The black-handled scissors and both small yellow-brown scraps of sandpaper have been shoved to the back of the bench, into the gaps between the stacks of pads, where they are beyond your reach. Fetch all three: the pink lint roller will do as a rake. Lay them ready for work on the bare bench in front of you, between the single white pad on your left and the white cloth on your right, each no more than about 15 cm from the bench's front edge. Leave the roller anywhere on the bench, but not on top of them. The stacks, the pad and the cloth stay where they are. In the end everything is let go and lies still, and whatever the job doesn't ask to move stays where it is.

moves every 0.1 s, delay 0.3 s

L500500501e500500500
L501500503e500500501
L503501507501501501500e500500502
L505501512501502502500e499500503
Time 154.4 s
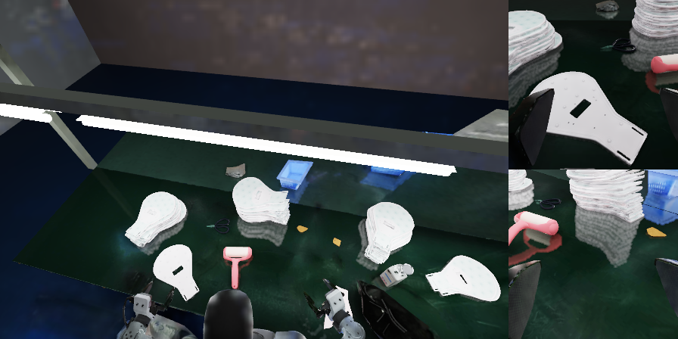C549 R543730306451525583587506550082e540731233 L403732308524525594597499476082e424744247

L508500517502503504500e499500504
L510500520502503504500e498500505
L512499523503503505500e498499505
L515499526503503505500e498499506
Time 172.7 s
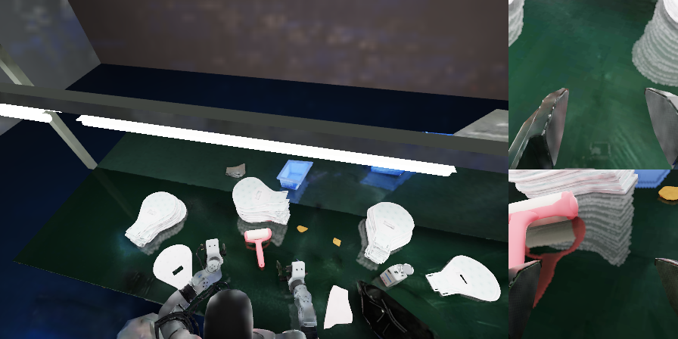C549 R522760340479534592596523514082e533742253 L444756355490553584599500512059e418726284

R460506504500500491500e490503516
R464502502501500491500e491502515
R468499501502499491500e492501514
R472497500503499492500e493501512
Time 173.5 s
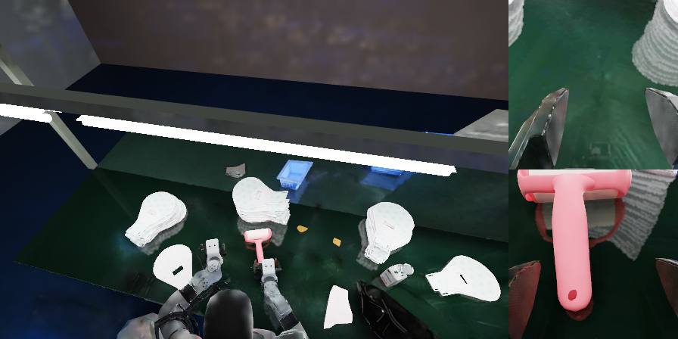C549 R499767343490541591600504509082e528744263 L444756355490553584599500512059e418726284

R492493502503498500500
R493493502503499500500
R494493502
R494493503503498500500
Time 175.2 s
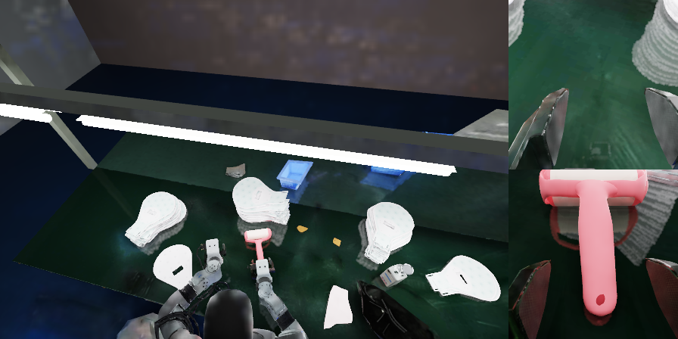C549 R495768344490539592599500511058e526744265 L444756355490553584599500512059e418726284

R500502499500500500474
R506491497499505500474
R512480495498510499474
R534474488497522500490
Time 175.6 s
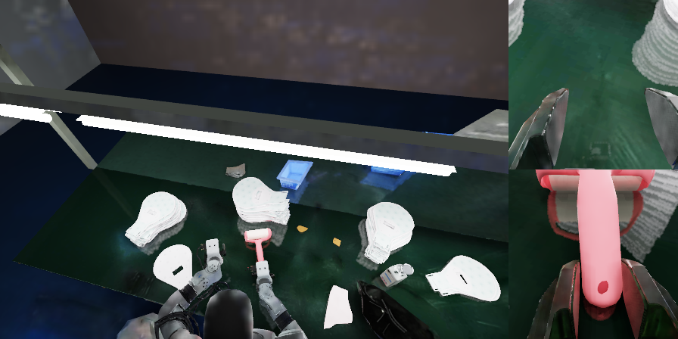C549 R495772344489538592599500512026e526744264 L444756355490553584599500512059e418726284

R552473483498531501490
R568481480497538501490
R574485482497540502490
R573489504496533502490
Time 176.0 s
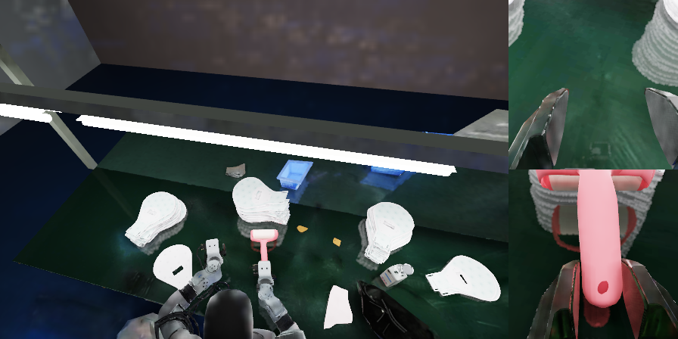C549 R499767342500541591600498501026e525744263 L444756355490553584599500512059e418726284

R569491524496525502490
R554495547495511502490
R542502555494503503490
R529511552494498503490
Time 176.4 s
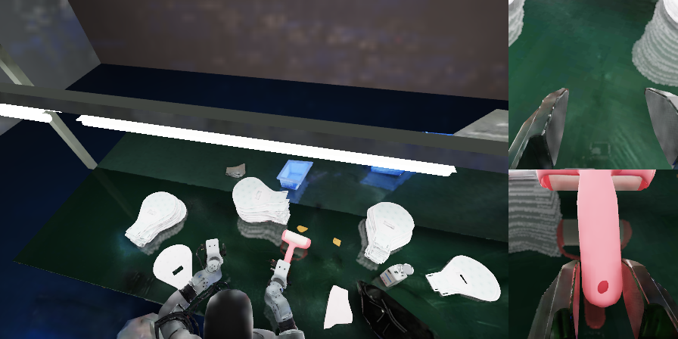C549 R523762337539545580590499457026e522745259 L444756355490553584599500512059e418726284

R523519544495498503490
R517523528497500502490
R513521517
R507512507
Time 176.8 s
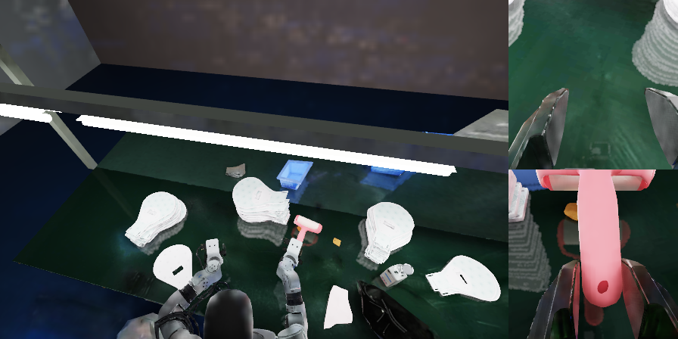C549 R537759356543549576588499452026e526740278 L444756355490553584599500512059e418726284

R504502504
hold
hold
hold
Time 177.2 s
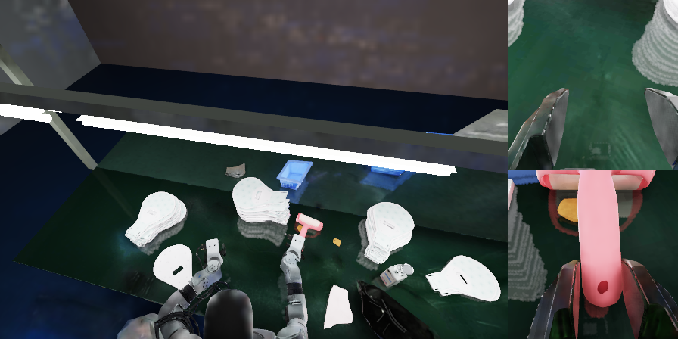C549 R542767363542552575588499452026e526737284 L444756355490553584599500512059e418726284

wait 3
R499502495498499501490
R497505489496497502490
R495504474495493503490
R493502463494491503490
R490499454493489503490
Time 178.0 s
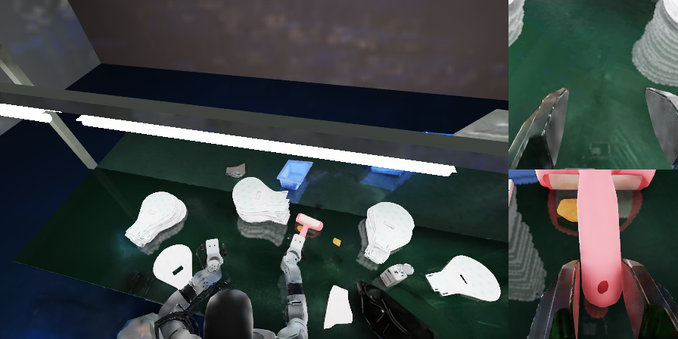C549 R542767363541552575588499453026e527737283 L444756355490553584599500512059e418726284

R487496451493488504490
R487494449494490504490
R487492449494491504490
R490492458495494503490
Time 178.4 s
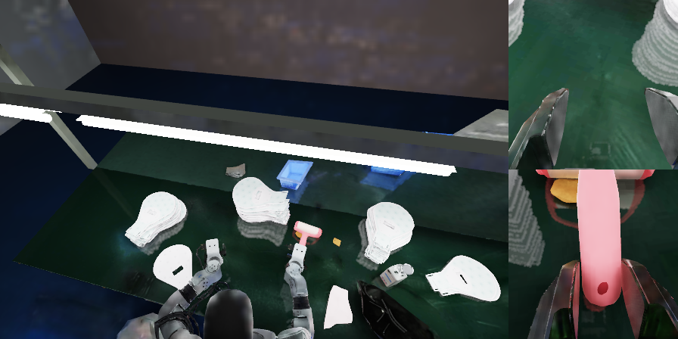C549 R541768352533558574592498460026e531740274 L444756355490553584599500512059e418726284

R491493466496496503490
R499484483
R506475496501501501490
R527474513502504500490
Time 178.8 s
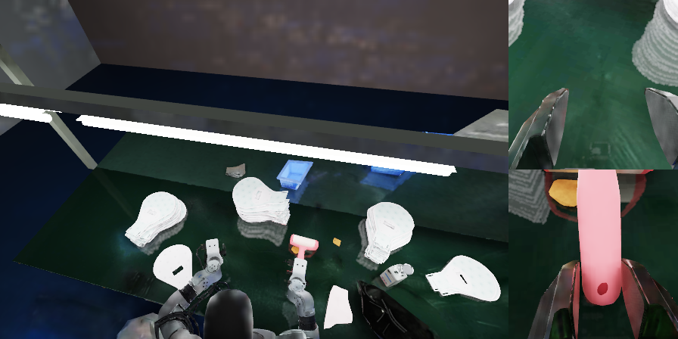C549 R537767332522566572596498472026e534742261 L444756355490553584599500512059e418726284

R544480521501506500490
R561491526500508501490
R565500528500508502490e535472516
R569504527501509502490e531471513
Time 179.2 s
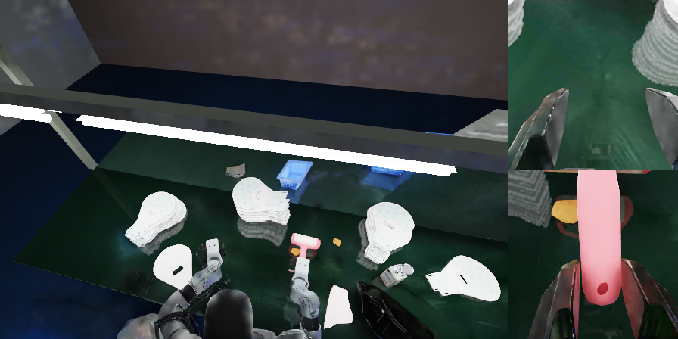C549 R541759333523565572596498472026e536740264 L444756355490553584599500512059e418726284

R568505526502509501490
R556512519502507502490
R550516514502507500490
R533519508502504500490
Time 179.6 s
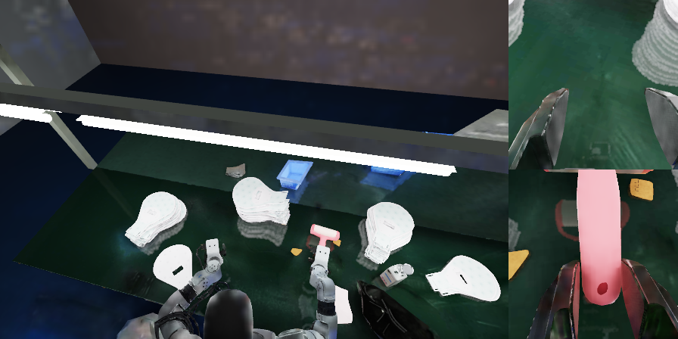C549 R562759343527566570594498465026e547732271 L444756355490553584599500512059e418726284

R522517505502503499490
R512508502502502498490
R507501502
R504499500
